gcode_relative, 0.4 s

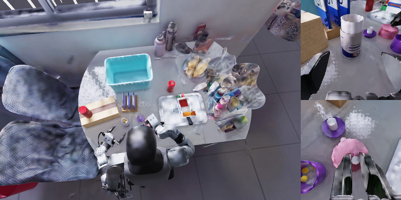R 236 -39 42, 58 34 -74, 51 -86 0, 12. L 193 165 56, 75 -62 -22, -64 -77 1, 78. Camera -21 -20 1068, 37 -2 -93, -8 -100 -1

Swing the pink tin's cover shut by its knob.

T1 G91 G1 X-5.0 Y-4.3 Z0.1 A0.0 B0.0 C-2.4 S8.6
T2 G91 G1 X0.0 Y0.0 Z0.0 A0.0 B0.0 C0.0 S78.4
